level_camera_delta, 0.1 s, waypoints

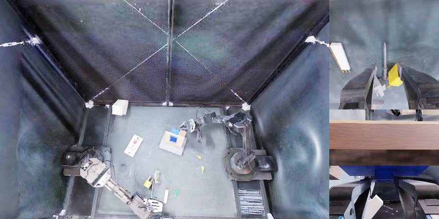R 83 1117 401, -92 -3 -40, 3 -100 0, 30. L -76 1201 10, 3 96 27, -99 1 10, 32. Camera 1251, 0 90 44, 100 -1 0

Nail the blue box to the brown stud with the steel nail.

R500500500500500500470 L501503501500499500499
